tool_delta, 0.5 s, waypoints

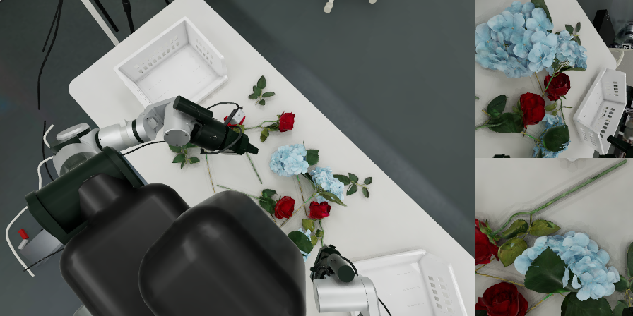R 256 847 -165, 11 99 8, -36 11 -93, 84. L 29 786 169, 77 61 -20, 58 -79 -18, 51. Camera 1056, 0 98 18, 100 0 0

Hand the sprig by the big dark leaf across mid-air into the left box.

R431602555489496550501 L436502582467495488499
